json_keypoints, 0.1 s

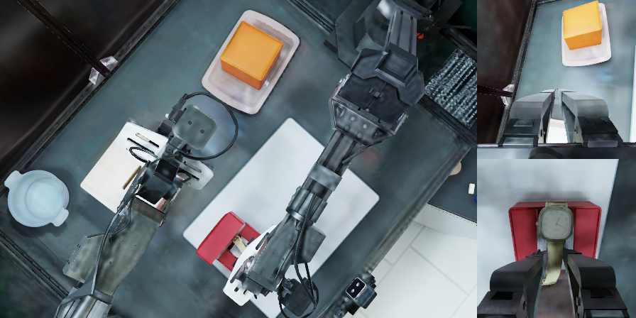R -87 93 64, -1 7 -100, -2 100 7, 9. L 173 -9 214, 37 -58 -72, -92 -17 -35, 2. Camera 11 13 848, 7 -7 -100, -76 -65 0
{"right": {"points": [-85.8, 84.6, 183.5, -86.4, 78.7, 62.8, -86.9, 107.7, 64.9]}, "left": {"points": [128.4, 60.3, 300.4, 163.4, -10.9, 209.8, 183.4, -7.4, 217.3]}}

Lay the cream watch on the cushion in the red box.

{"right": {"points": [-85.8, 84.6, 183.7, -86.5, 81.9, 63.2, -86.8, 104.5, 64.8]}, "left": {"points": [128.4, 60.4, 300.2, 163.1, -10.8, 209.4, 183.6, -7.2, 217.1]}}
